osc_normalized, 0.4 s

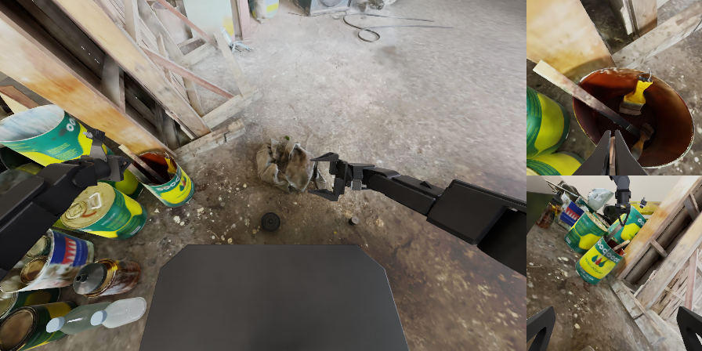R 497 -131 299, 0 100 0, 71 0 70, 99. L 539 463 313, 71 -4 -70, -9 -99 -4, 3. Base. Camera 217 26 785, 50 0 -86, 0 -100 0

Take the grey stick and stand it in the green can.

[0.000, 0.000, 0.000, 0.000, 0.000, 0.000, -1.00, -0.023, -0.024, -0.254, 0.018, 0.002, 0.001, 1.00, 0.000, 0.000, 0.000]
